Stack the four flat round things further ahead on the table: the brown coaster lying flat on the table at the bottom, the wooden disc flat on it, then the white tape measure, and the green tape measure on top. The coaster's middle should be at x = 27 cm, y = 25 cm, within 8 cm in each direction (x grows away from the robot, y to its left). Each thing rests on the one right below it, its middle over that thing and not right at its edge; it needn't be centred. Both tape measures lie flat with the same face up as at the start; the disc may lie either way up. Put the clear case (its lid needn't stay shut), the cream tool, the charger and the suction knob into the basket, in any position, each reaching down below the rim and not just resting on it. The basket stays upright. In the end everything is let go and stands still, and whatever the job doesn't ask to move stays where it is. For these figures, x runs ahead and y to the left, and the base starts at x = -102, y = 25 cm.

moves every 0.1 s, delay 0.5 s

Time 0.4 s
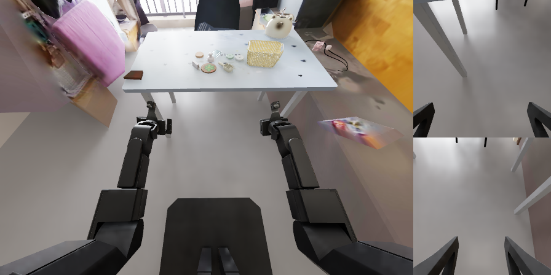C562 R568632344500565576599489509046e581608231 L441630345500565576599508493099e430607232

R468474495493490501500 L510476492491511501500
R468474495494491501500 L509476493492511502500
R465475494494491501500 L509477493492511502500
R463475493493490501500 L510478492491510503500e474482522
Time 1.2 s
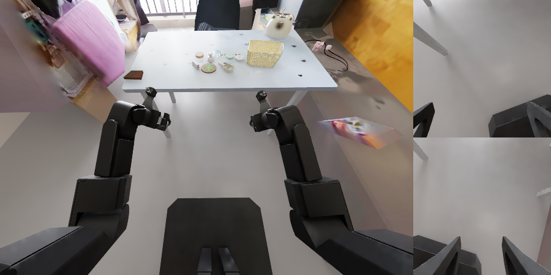C562 R549619334486586550594497533044e582606241 L447615336518586548594500465099e418601241

R472479490495486492500 L506480487492513509500e462431538
R469482488494486493500 L500480487492513510500
R475482490495489492500 L498482486492511509500
R476482492496490492500e488443549 L492484484493508507500e483447516
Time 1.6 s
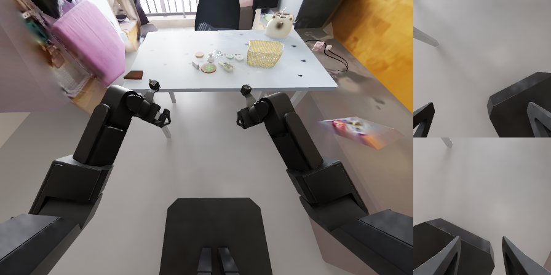C562 R535611329478591535590505543044e591597256 L451607332520593532588497453099e402587252

R473483490495488493500e480448543 L485484485495506507500e483451508
R470485492497489495500 L477489487497502506500
R463488492498490497500 L477493487498500502500
R462495490498491498500e466478525 L475497487498498500500
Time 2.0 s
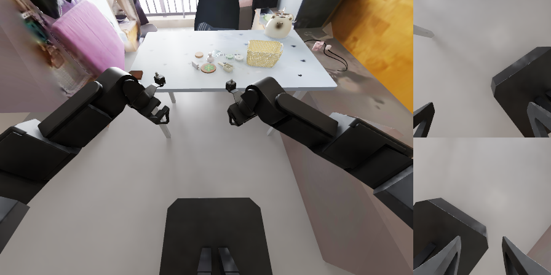C560 R523602330483596521582502557044e600570288 L450597332514598517581499441099e386560269

R465498495500493498500e466480521 L472498489500496500500e482473481
R465500498503494500500 L473497490501495499500e483470481
R464505497503495502500 L469496489500496502500
R464508496503495503500 L474498489500496500500
